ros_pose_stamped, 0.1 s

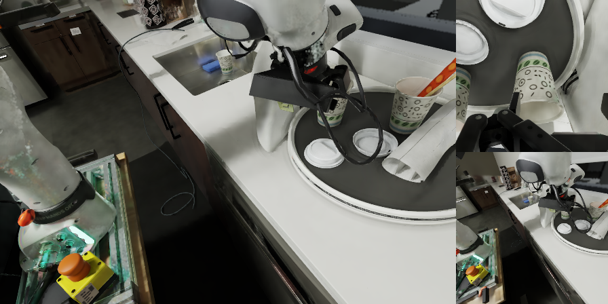R 593 -86 159, 44 33 -83, -54 84 4, 88. Camera 258 -495 473, 20 71 -67, 90 -40 -16
pose: {position: {x: 0.5927, y: -0.0864, z: 0.1590}, orientation: {x: -0.266, y: 0.919, z: 0.101, w: 0.271}}
gripper: {position: 0.0880}

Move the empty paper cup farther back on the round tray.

pose: {position: {x: 0.6093, y: -0.0972, z: 0.1508}, orientation: {x: -0.281, y: 0.911, z: 0.094, w: 0.287}}
